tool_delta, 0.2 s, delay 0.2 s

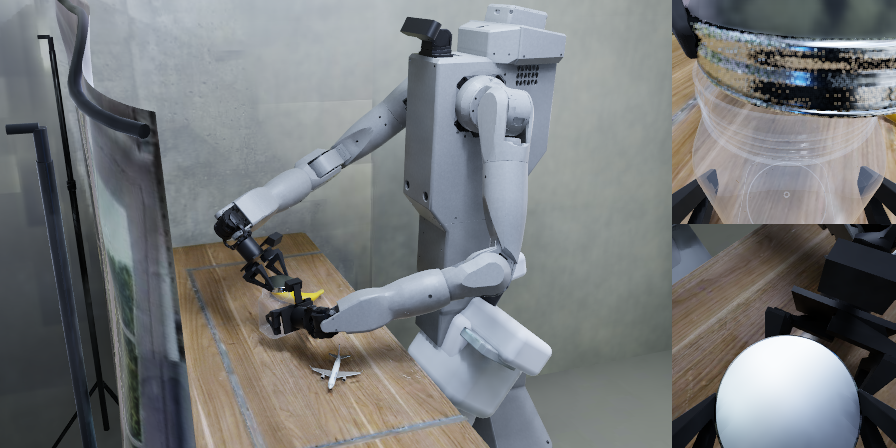R -162 785 1689, 67 67 -31, -43 1 -90, 82. L -151 871 1662, -59 27 76, 79 1 61, 85. Camera 936, 0 34 94, 100 0 0

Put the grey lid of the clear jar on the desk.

R505499489497499500488 L500503500498500500487
